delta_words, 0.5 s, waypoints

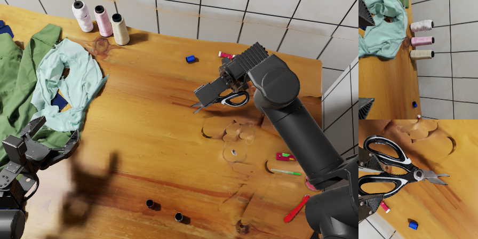R 148 776 493, 3 91 41, -58 -31 75, 40. L -342 825 374, 35 26 90, 93 3 -37, 108. Camera 949, 0 91 42, 100 0 0

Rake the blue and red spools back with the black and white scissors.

R left 6 up 30 away 74 tipaway 18 ccw 15 tipright 23 close 15
